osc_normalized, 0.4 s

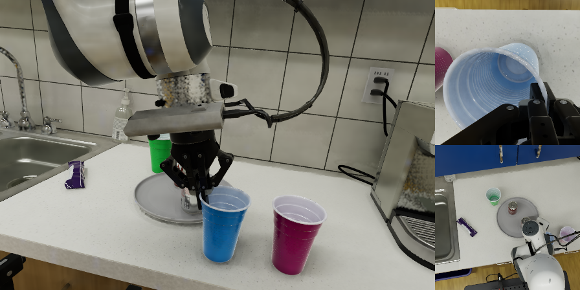R 366 -171 102, -3 -24 -97, -1 97 -24, 6. Camera -28 -254 333, 94 16 -30, 19 -98 9

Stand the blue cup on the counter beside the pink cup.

[0.001, -0.002, 0.002, -0.001, -0.004, -0.001, 1.00]
